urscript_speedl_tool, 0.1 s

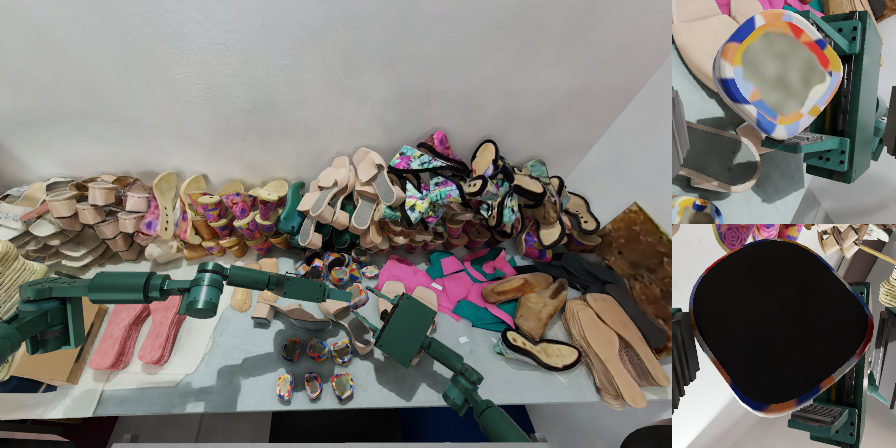R 70 666 298, -84 -18 52, -55 31 -77, 63. L 6 632 300, 86 50 7, 46 -74 -49, 72. Base. Camera 836, 0 77 64, 100 0 0

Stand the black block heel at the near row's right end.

speedl(in_tool([0.000, 0.000, 0.000, 0.00, 0.00, 0.00]), a=5) # right
rq_move(72) # right
speedl(in_tool([0.025, -0.014, 0.029, 0.09, 0.04, 0.10]), a=5) # left
rq_move(0) # left
set_base([0.000, 0.000, 0.00])
